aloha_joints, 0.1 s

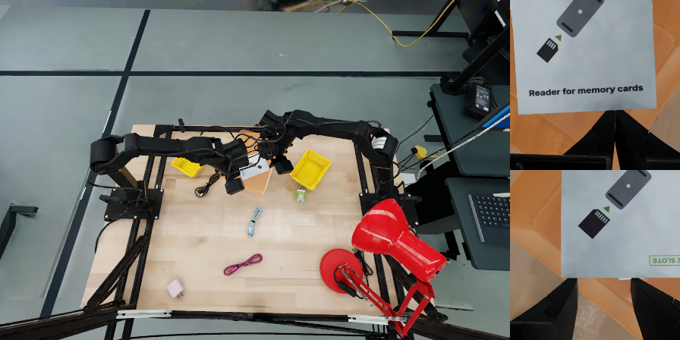R joints -26 119 97 -53 -16 -47, 162 -29 106, -13 34 -93, 93 38 0, 32. L joints 17 97 65 -37 -1 -2, 106 94 101, 11 -34 -93, -95 -32 0, 0. Camera -262 14 928, 42 1 -91, 2 -100 0
[0.292, 1.688, 1.141, -0.651, -0.013, -0.043, 0.00, -0.455, 2.075, 1.689, -0.931, -0.275, -0.816, 0.40]

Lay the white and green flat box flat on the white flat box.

[0.342, 1.691, 1.150, -0.639, 0.008, 0.017, 0.00, -0.462, 2.094, 1.718, -0.927, -0.274, -0.786, 0.40]
